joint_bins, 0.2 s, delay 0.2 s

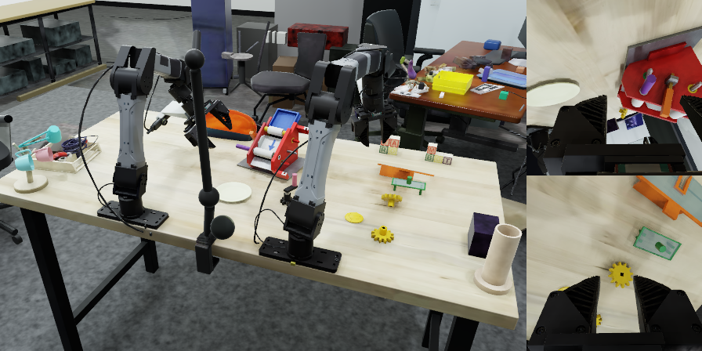R joints -13 108 108 -79 4 -42, 384 -353 171, 18 -12 -98, 46 -87 19, 40. L joints 3 104 81 -59 39 -72, 371 151 109, 13 -62 -77, 93 -18 31, 92. Camera -879 -484 740, 81 31 -49, 36 -93 0

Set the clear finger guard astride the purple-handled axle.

115 160 167 113 125 146 109 128 128 128 128 128 128 255
